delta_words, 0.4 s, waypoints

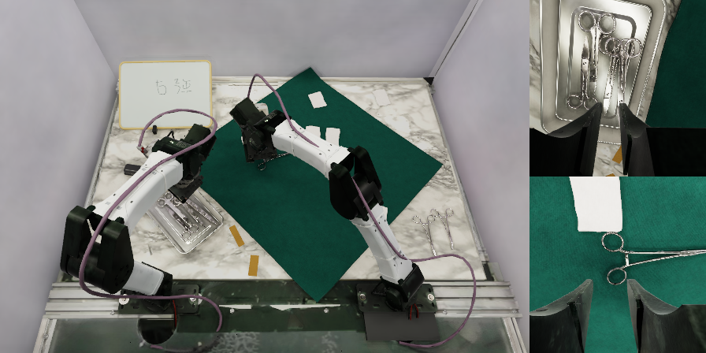R -9 896 580, -9 88 46, 98 0 19, 38. L -208 836 423, -38 89 27, 59 1 80, 22. Camera 946, 1 87 49, 100 -1 0

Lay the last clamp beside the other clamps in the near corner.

R right 7 up 1 near 5 tipnear 1 cw 2 tipright 1 open 1 L right 0 close 1
